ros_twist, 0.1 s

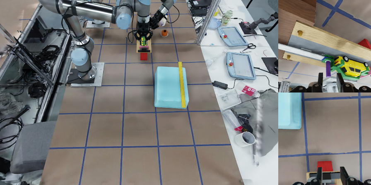R 463 -277 258, -1 -4 -100, -100 2 0, 33. L 518 0 162, -63 -34 -70, 47 -88 0, 26. Camera 434 -1117 997, 0 49 -87, 100 -1 -1

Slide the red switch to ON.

right_twist: {linear: {x: 0.000, y: 0.000, z: 0.000}, angular: {x: 0.00, y: 0.00, z: 0.00}}
right_gripper: {position: 0.032}
left_twist: {linear: {x: 0.000, y: 0.000, z: 0.000}, angular: {x: 0.00, y: 0.00, z: 0.00}}
left_gripper: {position: 0.026}
